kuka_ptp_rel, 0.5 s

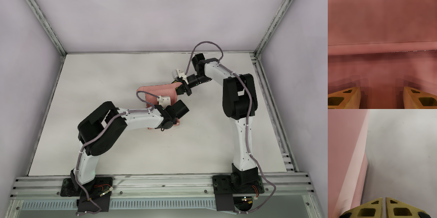R joints 14 135 105 -54 -65 -82, 416 -45 89, -18 89 -41, 98 18 -3, 0. L joints -55 119 75 -26 -30 -54, 320 -10 15, 58 5 -81, 7 -100 -1, 37. Camera -112 -5 852, 49 -1 -87, -2 -100 0

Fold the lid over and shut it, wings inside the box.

R: PTP_REL {A1 -0.04, A2 0.46, A3 0.72, A4 -1.06, A5 -0.15, A6 -0.59}
L: PTP_REL {A1 0.15, A2 0.04, A3 0.11, A4 0.02, A5 0.05, A6 0.17}
